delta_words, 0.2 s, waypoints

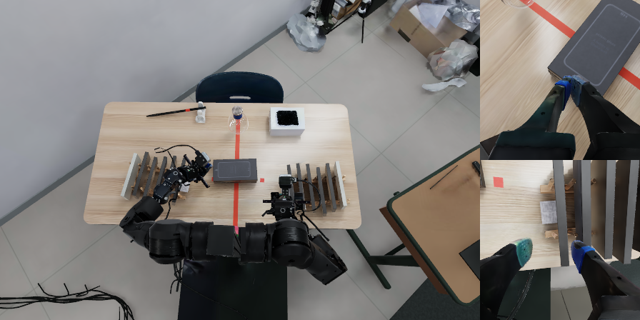R 175 1061 220, 23 89 40, 97 -22 -6, 44. L -135 1103 358, 59 67 45, 61 0 -79, 0. Camera 1210, -1 94 33, 100 1 0

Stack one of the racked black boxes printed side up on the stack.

R right 17 down 8 near 19 tipnear 3 ccw 3 tipleft 7 close 1
